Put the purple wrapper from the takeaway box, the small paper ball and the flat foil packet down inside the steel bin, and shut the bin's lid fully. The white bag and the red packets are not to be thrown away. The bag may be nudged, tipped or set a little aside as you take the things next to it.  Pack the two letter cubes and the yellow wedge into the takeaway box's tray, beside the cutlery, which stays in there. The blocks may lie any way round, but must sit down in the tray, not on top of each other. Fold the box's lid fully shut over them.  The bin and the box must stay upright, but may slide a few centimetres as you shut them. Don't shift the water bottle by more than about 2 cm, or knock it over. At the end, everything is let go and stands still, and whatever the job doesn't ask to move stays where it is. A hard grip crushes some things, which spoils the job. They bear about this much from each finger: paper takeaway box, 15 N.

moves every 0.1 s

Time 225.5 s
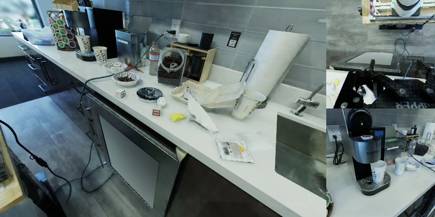C536 R386500363509597476424522561088e306445287

R508503500500501500482
R515507501501502500482
R534515502502504500485
R551522501503505500494
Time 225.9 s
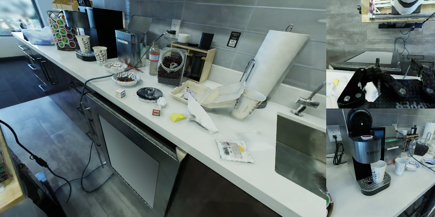C536 R390502364509597478425521563069e308444289

R568529500503507500500
R578534500503508501500
R583536501503508501500
R586536502503507501500
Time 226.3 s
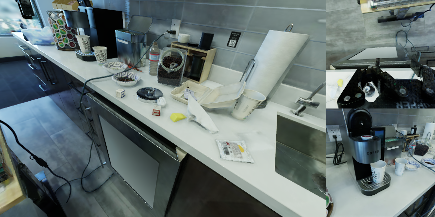C536 R410512364507598483431517570069e317437297

R587534503503507501500
R589531504503507501500
R590530504502507501500
R591531504502507501500
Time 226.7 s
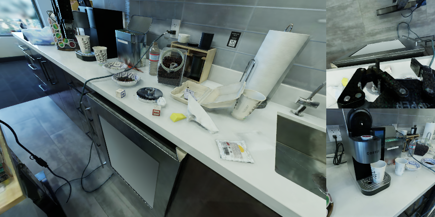C536 R434523365505599487437513577069e332431310

R591532505503508501500
R591533506504508502500
R591533507504508502500
R592533507504507502500
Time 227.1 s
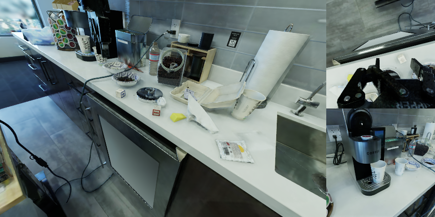C536 R455532366503600491443509582069e349431322

R593534507504507501500
R594535507504507501500
R593535507504507501500
R593534507504507501500
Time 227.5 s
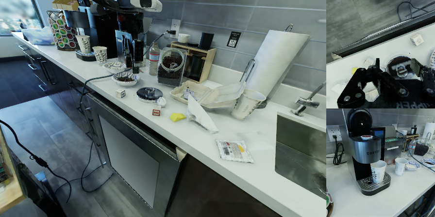C536 R481544367501600496452504588069e372439336

R584530507504506500500
R575526507503504500500
R558519506503503501500
R543512506502502502500
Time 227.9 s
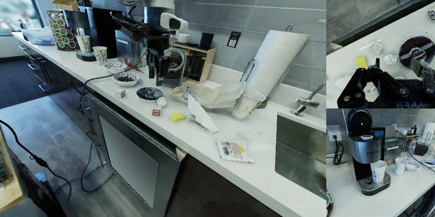C536 R501553368502600499458502591069e387450343

R527504506
R516499506
R509496505
R504495504
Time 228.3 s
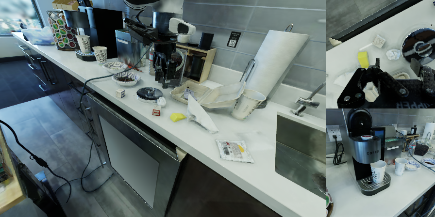C536 R505554368501600499458502591069e392454345

R503496503
R502497502
R502499501
hold
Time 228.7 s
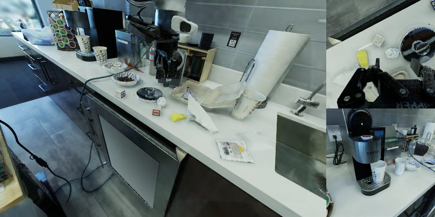C536 R506553369500600500458500591069e393455345

hold
hold
hold
hold
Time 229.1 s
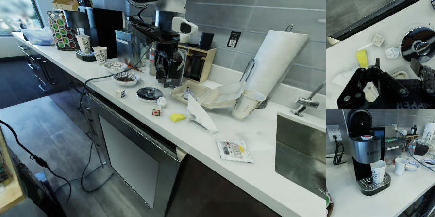C536 R506553369499600500458500591069e393456345

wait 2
R499501500500504498490
R500504501500507497490
R500509502500517495493
R500515504500526493500
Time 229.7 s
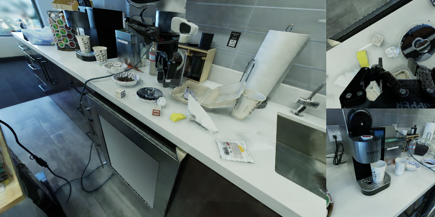C536 R507554370501600500465500594059e393456345

R499521505499535491500
R498525505499540489500
R497527505499543488500
R496527505499545488500
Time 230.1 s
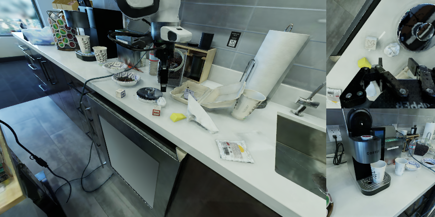C536 R508561372509600498503502600059e392456349

R496525503499542489500
R497522501499539489500
R499525498498530491500
R500529496498523493500
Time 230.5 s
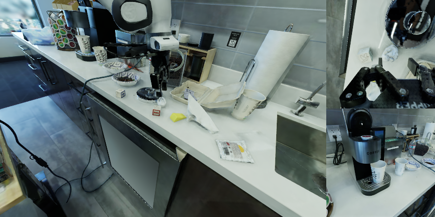C536 R507568374515599493538501592059e390458354

R501531494499514495500
R502530493499508496500
R502525493499505496500
R502519494500504497500
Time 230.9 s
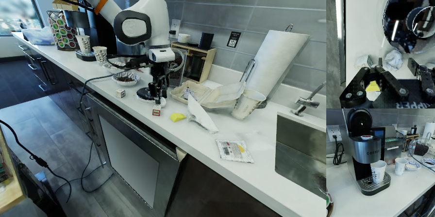C536 R508577374516598490545501589059e393461357

R501511495500503497500
R501504496500502497500
R501500497500502497460
R501499497500502497460
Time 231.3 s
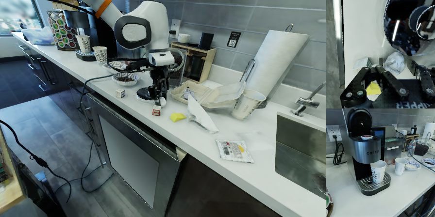C536 R508579373516598490546502589052e393463357

R500499497500502497460
R500499497500502497460
R499500497500502498461
R497500497500501499467
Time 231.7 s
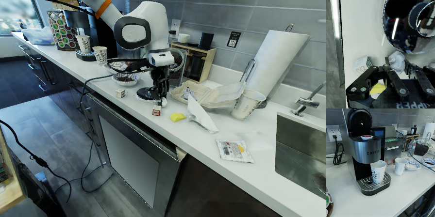C536 R509579373518598490547500588033e393463358

R496499499500500499467
R496498500500500500467
R496498501
R497497501
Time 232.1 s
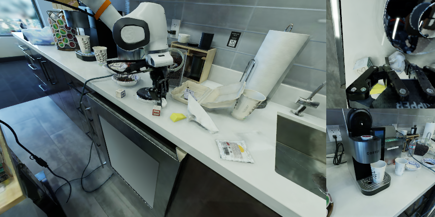C536 R508580373519598490547500588033e393462358

R498497500
R498498499
hold
hold
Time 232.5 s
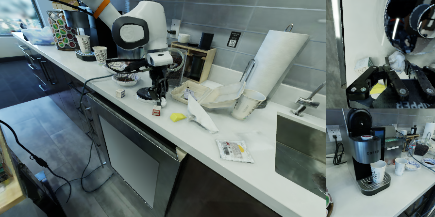C536 R508579373519598490547500588033e392462357

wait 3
R500491501
R499483501
R496468505500499500490
R492456508499498500490
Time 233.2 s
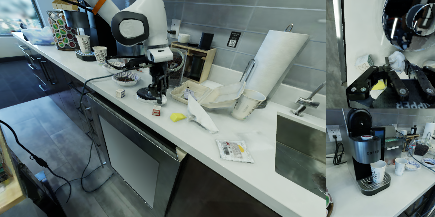C536 R508574374519598491547499588033e391459357

R483449525499493499490
R474448540500488498490
R466449554500484497490
R461451560500482497490
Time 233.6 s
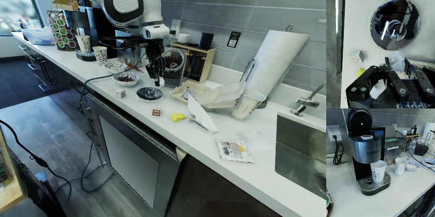C536 R503558387524597494536497593033e383452355

R460452562500481497490
R460453562500480497490
R460453561500480497490
R461454561500479496490
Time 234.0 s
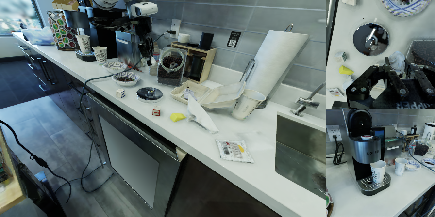C536 R491544408528596501518494598033e373445354

R461455561500478496490
R462456561500478496490
R462458562500478496490
R464460564500478495490
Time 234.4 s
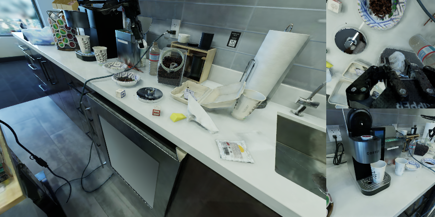C536 R478530428532594509496491600033e366441352

R465462567500477495490
R467463569499477494490
R470466572499477494490
R471470574499477494490
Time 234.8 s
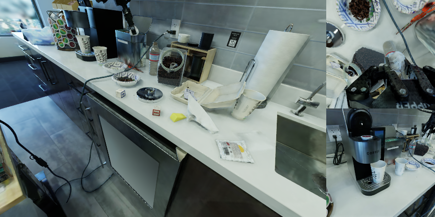C536 R465520449533592519473490596033e362440352

R473475578499477493490
R476481581499477493490
R479489585499477493490
R481496588499477493490
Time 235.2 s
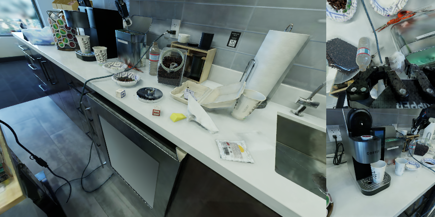C536 R453512471533590529450491586033e361442358

R484504590499477493490
R486509592499477493490
R490513585500480494490
R494515577500483495490
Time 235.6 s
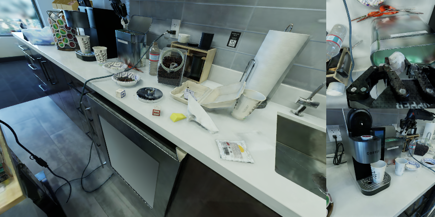C536 R444513494532588536432494573033e363449368

R500513561500487497490
R503510548500490498490
R506506532500493499490
R507504521500496500490
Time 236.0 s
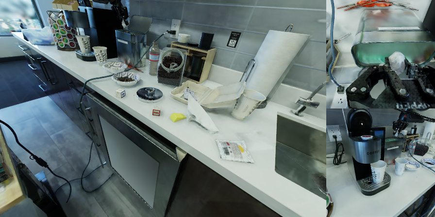C536 R443516505531587538426497567033e366456376

R507503514
R506503510
R505503509
R505504508
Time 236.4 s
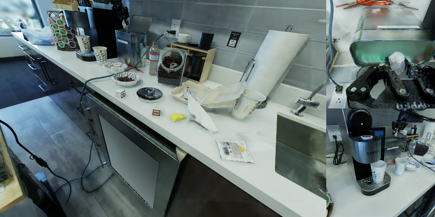C536 R443516507530587538425497566033e366458377

R505503508
R505500507
R503497505
R501495503
